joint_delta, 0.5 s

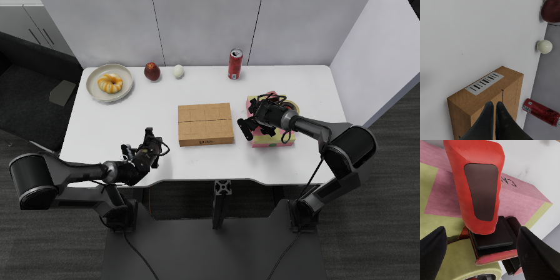R joints 37 90 -51 -36 41 -57, 313 -182 129, 45 -12 -88, 80 49 34, 60. L joints -59 69 -11 -85 -38 -49, 228 194 125, 77 -12 -62, 63 6 77, 0. Camera -187 14 934, 46 -1 -89, 0 -100 1

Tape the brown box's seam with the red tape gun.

R465582521417403572489 L500500500500500501500
